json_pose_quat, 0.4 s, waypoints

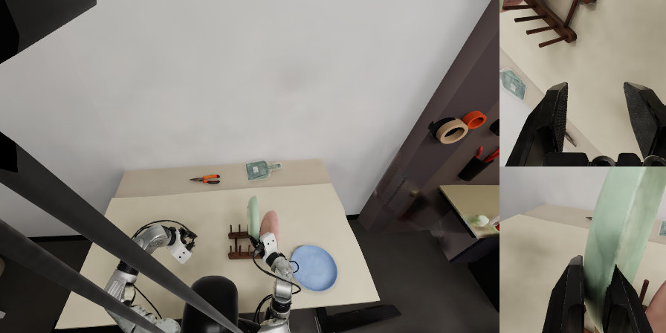R 329 -96 209, 82 56 -13, 56 -83 -8, 10. L 323 127 192, 35 -45 -82, -47 67 -57, 37. Camera -111 -56 1020, 70 -4 -71, -3 -100 2
{"right": {"position": [0.329, -0.096, 0.209], "rotation": [0.223, -0.726, -0.194, -0.621], "gripper": 0.010}, "left": {"position": [0.323, 0.127, 0.192], "rotation": [0.102, -0.289, 0.909, -0.282], "gripper": 0.037}}

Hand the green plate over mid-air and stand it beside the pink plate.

{"right": {"position": [0.328, -0.098, 0.171], "rotation": [0.206, -0.742, -0.194, -0.608], "gripper": 0.000}, "left": {"rotation": [0.101, -0.288, 0.909, -0.282], "gripper": 0.038}}
